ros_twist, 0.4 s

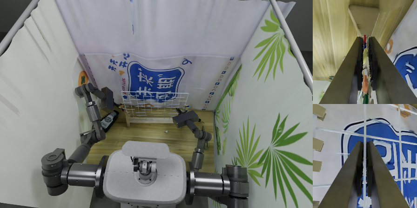R 591 -183 255, 81 37 -46, -42 91 -2, 2. L 568 276 273, 12 -40 -91, 98 19 5, 5. Camera -159 -36 1514, 53 1 -85, 7 -100 2

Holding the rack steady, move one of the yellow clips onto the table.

right_twist: {linear: {x: 0.000, y: 0.000, z: 0.000}, angular: {x: 0.00, y: 0.00, z: 0.00}}
right_gripper: {position: 0.000}
left_twist: {linear: {x: -0.162, y: -0.028, z: -0.041}, angular: {x: 0.03, y: 0.03, z: -0.03}}
left_gripper: {position: 0.000}
